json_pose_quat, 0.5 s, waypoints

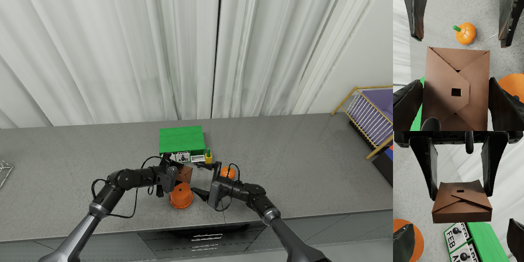R 300 -48 207, 44 89 -11, 68 -25 69, 84. L 315 11 215, 36 -73 -58, -66 24 -71, 57. Camera -50 -27 854, 66 -4 -75, -7 -100 0
{"right": {"position": [0.300, -0.048, 0.207], "rotation": [0.115, -0.439, -0.603, -0.656], "gripper": 0.084}, "left": {"position": [0.315, 0.011, 0.215], "rotation": [0.011, 0.416, -0.786, 0.458], "gripper": 0.057}}

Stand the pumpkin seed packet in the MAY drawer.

{"right": {"position": [0.305, -0.031, 0.211], "rotation": [0.112, -0.422, -0.614, -0.658], "gripper": 0.086}, "left": {"position": [0.316, 0.011, 0.215], "rotation": [0.011, 0.417, -0.785, 0.458], "gripper": 0.051}}
